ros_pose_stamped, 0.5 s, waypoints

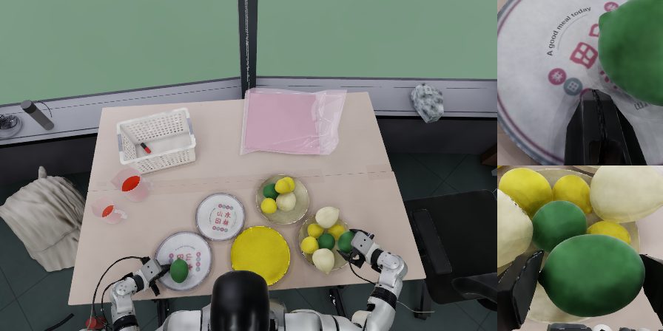R 246 -330 84, 55 56 -63, 78 -60 15, 76. L 178 259 15, 50 -62 -60, -79 -61 -4, 0. Camera 22 -19 1097, 44 1 -90, 0 -100 -1
right_pose: {position: {x: 0.2461, y: -0.3304, z: 0.0838}, orientation: {x: -0.795, y: -0.426, z: -0.413, w: 0.128}}
right_gripper: {position: 0.0765}
left_pose: {position: {x: 0.1777, y: 0.2593, z: 0.0153}, orientation: {x: 0.800, y: -0.403, z: 0.407, w: 0.181}}
left_gripper: {position: 0.0000}

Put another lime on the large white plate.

right_pose: {position: {x: 0.2765, y: -0.2105, z: 0.1438}, orientation: {x: -0.790, y: -0.432, z: -0.397, w: 0.178}}
right_gripper: {position: 0.0357}
left_pose: {position: {x: 0.1709, y: 0.2597, z: 0.0054}, orientation: {x: 0.811, y: -0.393, z: 0.390, w: 0.191}}
